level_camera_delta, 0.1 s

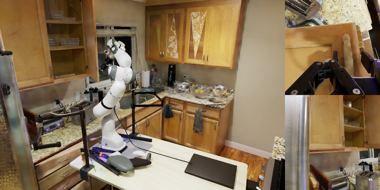R -406 363 1865, -61 77 -20, 31 0 -95, 43. Camera 959, 0 31 95, 100 0 0

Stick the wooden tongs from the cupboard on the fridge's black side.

R520467515500502501500
